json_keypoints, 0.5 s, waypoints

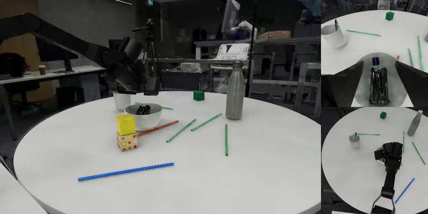R 592 -36 147, 78 26 -57, 31 -95 -1, 61. Camera 52 -571 313, 74 61 -28, 63 -78 -3
{"arm": {"points": [497.7, -66.5, 215.5, 579.3, 2.4, 147.6, 604.0, -74.2, 147.1]}}

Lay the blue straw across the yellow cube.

{"arm": {"points": [437.8, -140.1, 220.7, 510.0, -96.0, 126.4, 500.0, -176.2, 116.4]}}
